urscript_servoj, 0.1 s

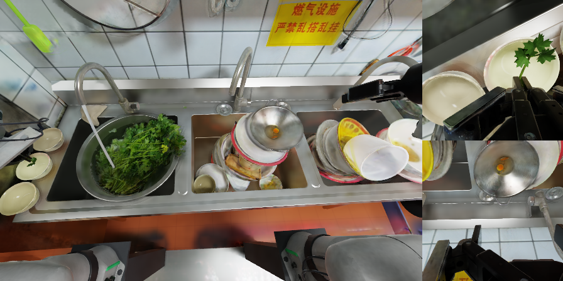R joints -1 -64 -8 -159 -4 127 -5, 353 -404 634, 51 2 -86, -1 100 1, 88. L joints -2 0 39 -148 19 155 -44, 368 655 333, 1 18 -98, -90 42 7, 5. Camera 74 -3 937, 50 -6 -87, -6 -100 3
servoj([-0.0145, -1.1154, -0.1311, -2.7743, -0.0651, 2.2082, -0.0813]) # right
rq_move(0) # right
servoj([-0.0339, 0.0070, 0.6863, -2.5892, 0.3310, 2.7121, -0.7677]) # left
rq_move(240) # left

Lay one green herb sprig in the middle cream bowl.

servoj([-0.0186, 0.0258, 0.6899, -2.5763, 0.3061, 2.7197, -0.7260]) # left
rq_move(241) # left
